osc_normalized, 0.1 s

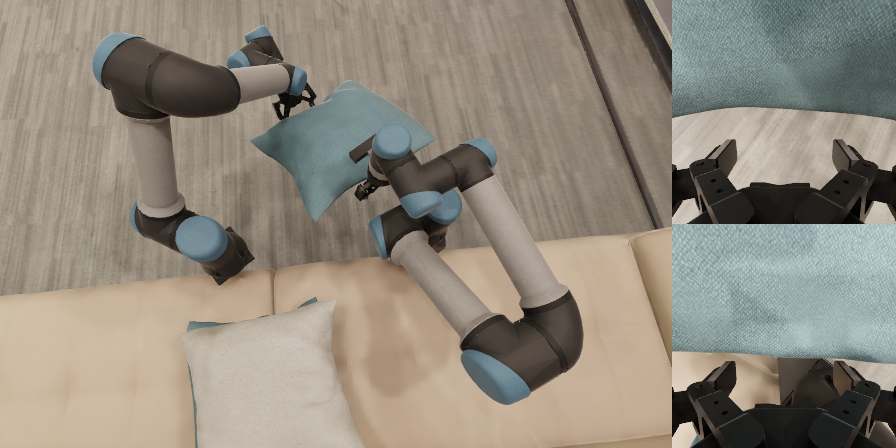R 81 -165 620, 8 -2 -100, 47 -88 6, 85. L 429 11 478, -59 -36 -72, -47 88 -5, 85. Camera -294 10 1534, 30 -5 -95, -15 -99 0

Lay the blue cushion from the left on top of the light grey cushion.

[-0.027, 0.006, 0.013, 0.000, -0.014, 0.010, -1.00, -0.025, 0.013, 0.026, -0.003, -0.014, 0.004, -1.00]
